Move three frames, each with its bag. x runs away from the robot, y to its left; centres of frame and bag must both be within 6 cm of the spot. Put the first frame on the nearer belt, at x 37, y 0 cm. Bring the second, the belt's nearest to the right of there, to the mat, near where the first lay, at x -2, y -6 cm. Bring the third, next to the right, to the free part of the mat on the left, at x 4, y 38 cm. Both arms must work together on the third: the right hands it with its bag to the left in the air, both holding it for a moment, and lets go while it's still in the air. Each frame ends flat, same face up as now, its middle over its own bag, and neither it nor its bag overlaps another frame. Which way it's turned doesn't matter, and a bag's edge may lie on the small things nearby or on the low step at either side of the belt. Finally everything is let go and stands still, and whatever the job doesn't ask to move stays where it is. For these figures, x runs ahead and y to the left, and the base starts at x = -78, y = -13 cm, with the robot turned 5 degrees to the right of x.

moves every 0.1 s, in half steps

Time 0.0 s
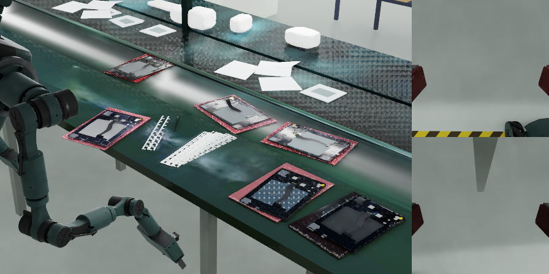C528 R475844684535589529565499424086e400764609 L320850820533590529571497429086e241761753 E500546

R489458509508496500490 L499464475500494486500 B500500499
R481410520520492499490 L501428449499488472500
R477398522523492499487e513478430 L497420439498486468500
R475398521520492499489e527474427 L495422435498486468500
R478396521520490497485 L492422435498486468500
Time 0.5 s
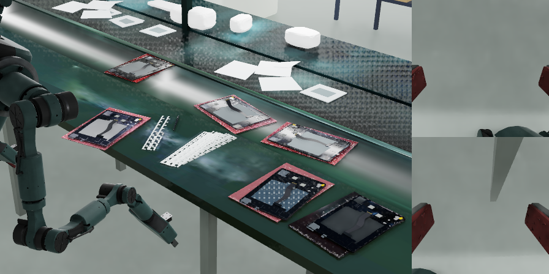C528 R469823688533583544570510429066e402760597 L320831808553578533574477437086e231750737 E500546

R477396522521490498488 L494422437498486468500
R474400522521490501486e529472445 L495424438496486469500
R475396523523490499489e542466441 L492426435496486469500
R478396518520490497485 L494422439498486468500
R475396521521490498488 L492422438499486469500
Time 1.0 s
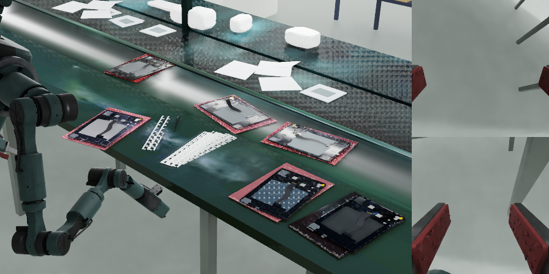C528 R463800693530574560576520438044e406754585 L320810793569561539571455446086e224732719 E500546

R474400519520490499485e534468458 L494422439499486469500
R474400519520492499488e541466459 L494422437496486469500
R474396519521490498485 L494422439496486469500
R472398521521490498488 L495422441499486469500
R472396521521490498486 L495420441499486469500
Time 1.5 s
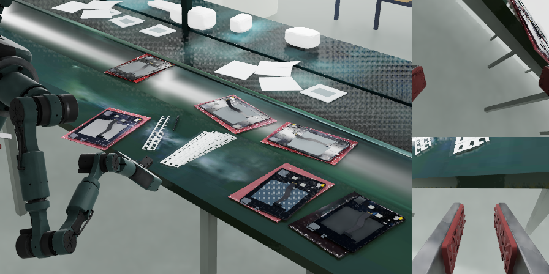C528 R455772698524560576581531450018e412747577 L320785776579535550558431457086e218710708 E500546

R472398518520490499489e531478482 L492420441498486468500
R471398519521490501486e533480485 L495420441498486468500
R471398519521490498488 L497420439499486469500
R482440510511494500500 L496456469499492483500
R494482503 L498492493
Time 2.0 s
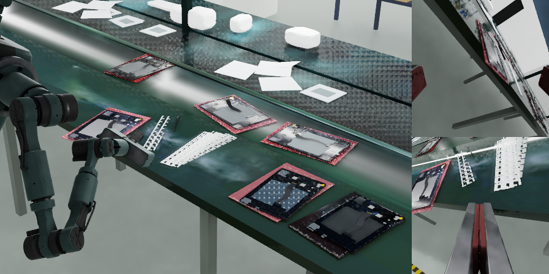C528 R449751702519547586584538461000e417744574 L319768763580518557544418463086e216699707 E500546

R497494500
R496492502
R496492502
R497492503
R499496501
hold
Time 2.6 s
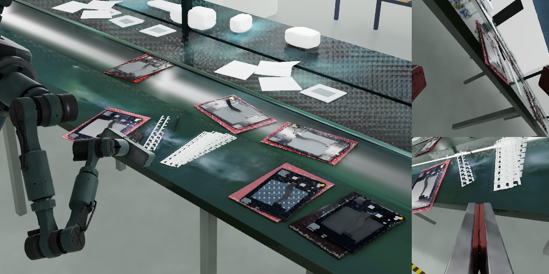C528 R449751702519548586584538461000e417744574 L319768763580517557544418463086e216699707 E500548

hold
E500602
E500602
E500556
E500513
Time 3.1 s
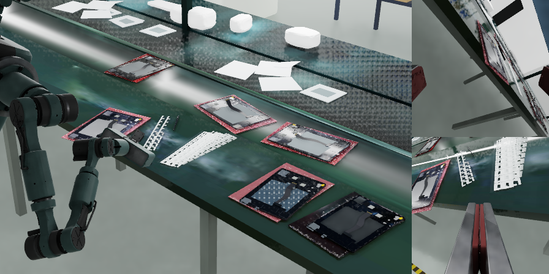C528 R449751702519548586584538461000e418744574 L319768763580517557544418463086e216699707 E500566

hold
hold
B503497502
B507493503
B510489504
B512487504
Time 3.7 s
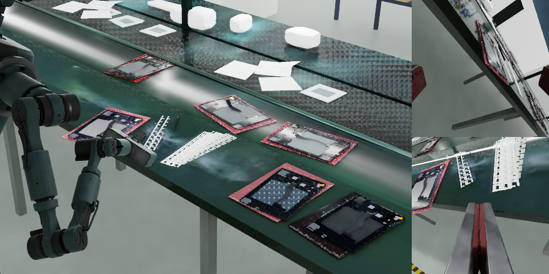C528 R451751703518548586584538461000e420744575 L321768763580517557544418463086e217699706 E500566

B513486505
B513486505
B513486505
B513486506
B512486506
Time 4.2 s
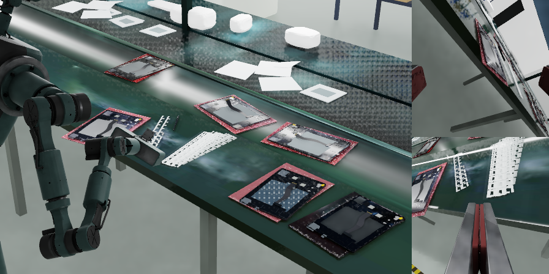C528 R457751704517548586585538462000e427744576 L326768763579517558545418464086e223699705 E500566

B512486506
B512486506
B513486505
B513486505
B513485505
